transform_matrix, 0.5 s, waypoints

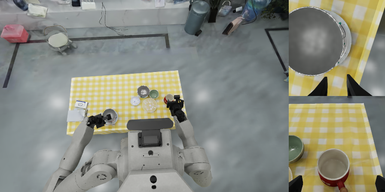R 447 -247 187, 80 0 -59, -1 -100 0, 89. L 305 348 132, 17 -23 -96, -95 -28 -10, 24. Camera 55 29 1361, 35 -2 -94, -5 -100 1
right matrix: 0.594 -0.005 0.804 0.447 -0.003 -1.000 -0.004 -0.247 0.804 0.000 -0.594 0.187; gripper: 0.089
left matrix: 0.248 -0.954 0.167 0.305 -0.932 -0.282 -0.229 0.348 0.266 -0.099 -0.959 0.132; gripper: 0.024

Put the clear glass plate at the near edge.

left matrix: 0.257 -0.954 0.154 0.299 -0.930 -0.287 -0.228 0.357 0.262 -0.084 -0.961 0.135; gripper: 0.025
